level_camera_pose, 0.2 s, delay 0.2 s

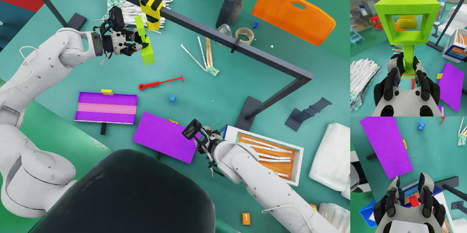R 103 796 115, -32 85 43, 67 -12 73, 50. L -111 644 438, 94 24 26, 26 0 -96, 20. Camera 982, 0 97 24, 100 0 0
R526699279468585543567488573050 L472661359594524526526500404020

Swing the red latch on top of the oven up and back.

R533694275476594525551490586050 L472661360594524525526500403000
